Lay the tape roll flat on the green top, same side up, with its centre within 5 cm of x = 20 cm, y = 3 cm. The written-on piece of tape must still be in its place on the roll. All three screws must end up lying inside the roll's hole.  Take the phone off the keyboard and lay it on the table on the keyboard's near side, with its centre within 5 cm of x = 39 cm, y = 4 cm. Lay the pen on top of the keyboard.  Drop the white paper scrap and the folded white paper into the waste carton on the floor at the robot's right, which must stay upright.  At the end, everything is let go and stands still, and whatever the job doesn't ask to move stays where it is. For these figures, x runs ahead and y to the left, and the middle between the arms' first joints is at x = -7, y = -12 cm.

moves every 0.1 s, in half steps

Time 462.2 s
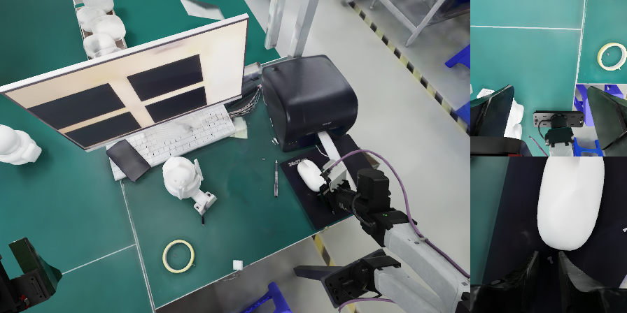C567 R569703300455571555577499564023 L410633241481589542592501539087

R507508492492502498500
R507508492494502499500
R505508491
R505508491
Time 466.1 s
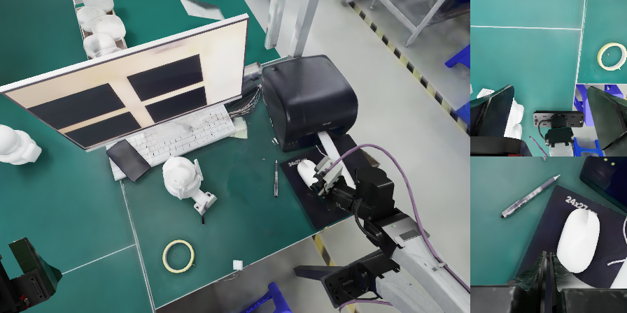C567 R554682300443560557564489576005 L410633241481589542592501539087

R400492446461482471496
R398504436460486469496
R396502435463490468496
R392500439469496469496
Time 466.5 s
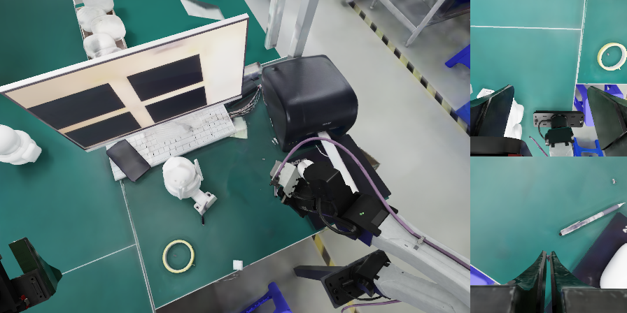C567 R531680290441574533548498588005 L410633241481589542592501539087

R391502441474500469496
R391506441481504473496
R389508440484506475496
R388510442489508478496
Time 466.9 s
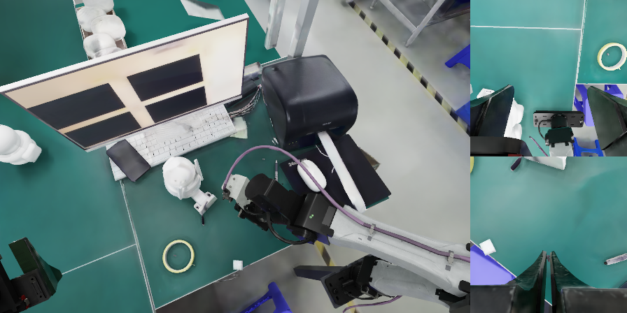C567 R507679278445581520540505591005 L410633241481589542592501539087

R384512444491510479496
R386516445494510478496
R385518447496510479496
R387524444497510480496
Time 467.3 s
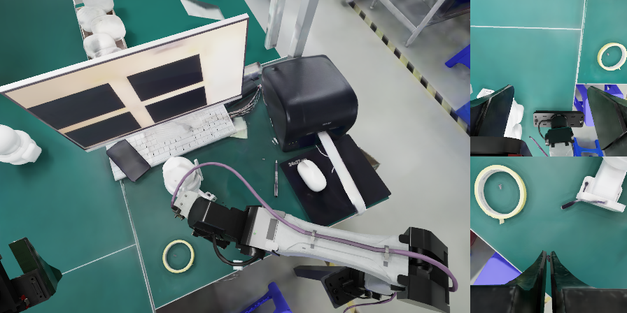C567 R482678267446583515538509592005 L410633241481589542592501539087

R388532442500510479496
R392542439502512480496
R394550440505512480496
R429572455505512475496
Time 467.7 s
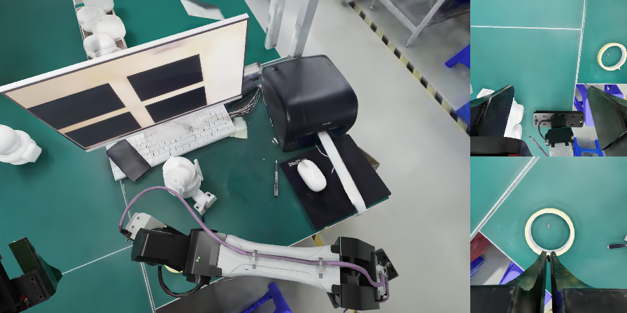C567 R458680254446583512537511592005 L410633241481589542592501539087

R459590470506512469496
R508604493507512463496
R534608510509512464496
R547596515510510466496
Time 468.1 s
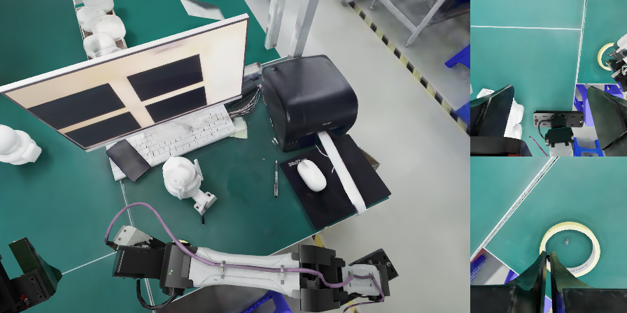C567 R453691249453588512540509591005 L410633241481589542592501539087

R544584515510506469496
R540582515509506471496
R541584514509504471496
R538572514508504473496
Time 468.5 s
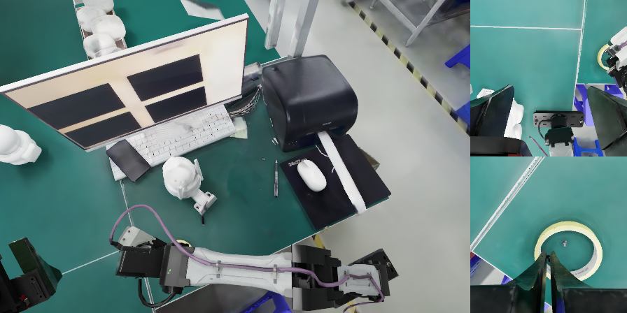C567 R454696250457589512541507591005 L410633241481589542592501539087

R536558513509504475496
R535550515510504478496
R533544514509504480496
R533542514509504480496
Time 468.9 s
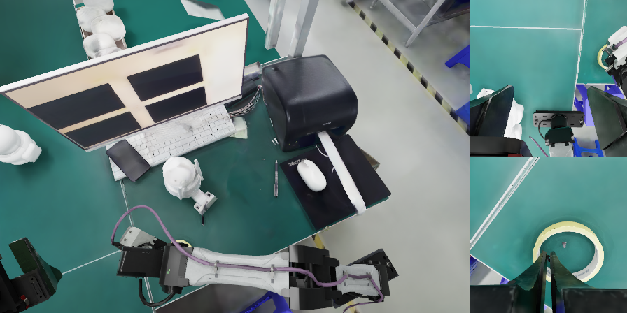C567 R454698250458590513542507591005 L410633241481589542592501539087

R533542514509504480496
R533540511508504482496
R525530509506502485496
R516514504505502491496
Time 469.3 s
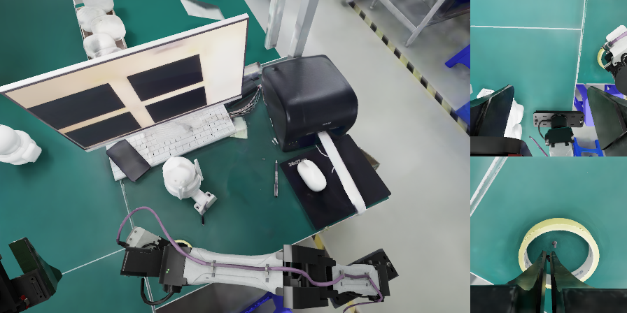C567 R458703251466593516543500590005 L410633241481589542592501539087

R506504501
hold
R497496496
R497496498
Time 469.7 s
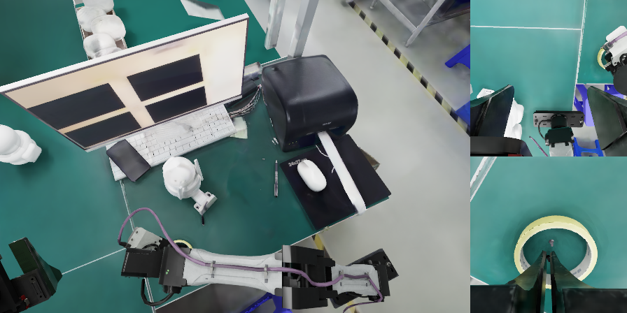C567 R459703251467593518544498590005 L410633241481589542592501539087

R497496498
R497496498
R497496498
R497496498
R496496500
R497496501
R497496501499498502514
R497496501499498502509
R497496501499498502507
R497496501
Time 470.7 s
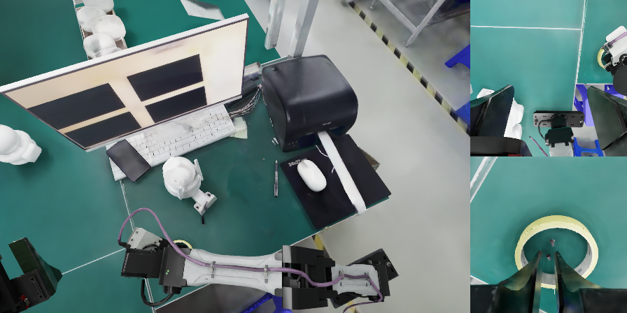C567 R459703251467593518544498590014 L410633241481589542592501539087

R497496501
R497496501
R497498501
R491456500499500511500
R488416500499500518500
R500374516500508530500
R515334531501516539500
R552344563505532540500
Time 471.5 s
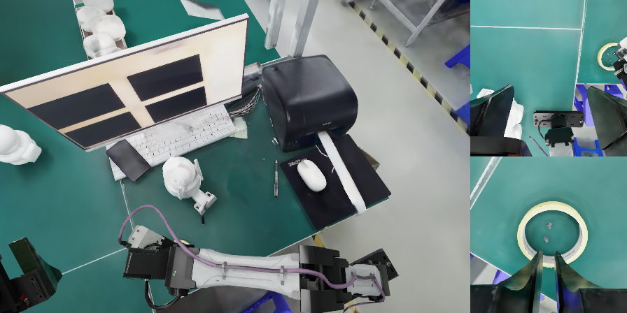C567 R462692252461590518545501589014 L410633241481589542592501539087

R576374598505550540500
R600426625507564532504
R607458633509570525505
R603468631512570527506
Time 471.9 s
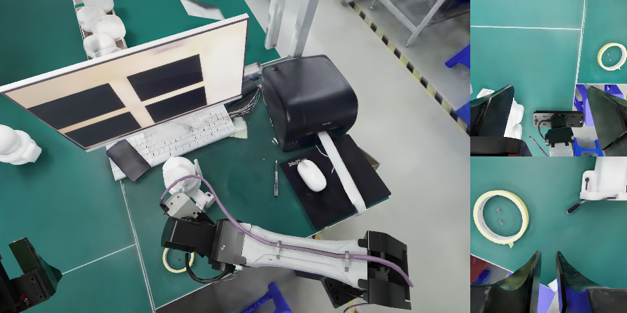C567 R480683268460586531567505574018 L410633241481589542592501539087

R603466627516570529500
R605462628517570530500
R605462632520570530500
R607468633523570529500
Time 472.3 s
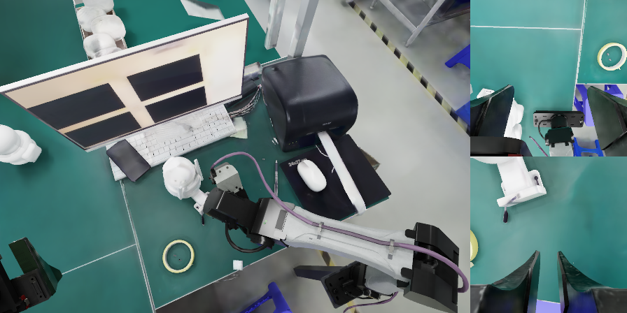C567 R500682285468582547587507548020 L410633241481589542592501539087

R610478630523568524500
R614486628524568523506
R615490626526566519506
R614500624527564517506
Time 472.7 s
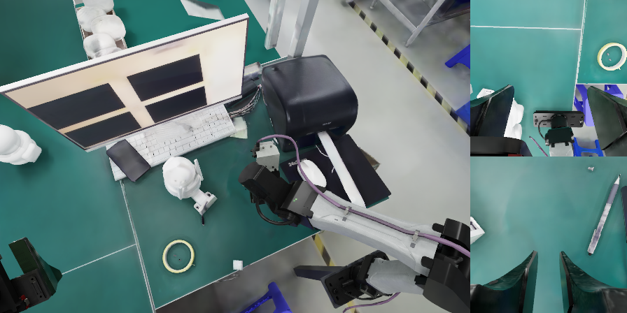C567 R519685303482577561598508518026 L410633241481589542592501539087

R610510619528562516500
R581520589521548507500
R550526562514534503500
R520516539512518502500
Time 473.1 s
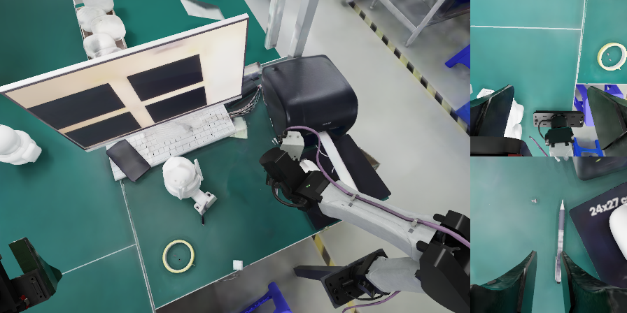C567 R532690314495574567600509498027 L410633241481589542592501539087

R511514522509512500500
R511504518508510502500
R509498517508510502500
R510498515508510502500
